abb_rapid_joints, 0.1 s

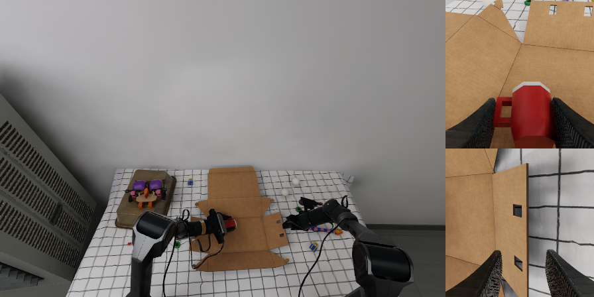R joints -7 96 -50 39 50 -36, 300 -229 81, 12 47 -87, 6 -88 -47, 36. L joints -20 119 -41 58 -57 -13, 320 18 50, 32 -84 -43, -94 -32 -6, 45. Camera -67 48 936, 69 1 -73, 1 -100 0
T_ROB_R: MoveAbsJ [-7.3,96.2,-49.7,38.5,50.3,-35.9], vmax, fine, tool0;
T_ROB_R: g_MoveTo 35.7;
T_ROB_L: MoveAbsJ [-19.7,118.7,-41.2,57.6,-56.9,-12.8], vmax, fine, tool0;
T_ROB_L: g_MoveTo 45.0;

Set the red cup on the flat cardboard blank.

T_ROB_L: MoveAbsJ [-21.1,121.5,-41.7,57.9,-60.1,-13.8], vmax, fine, tool0;
T_ROB_L: g_MoveTo 40.3;
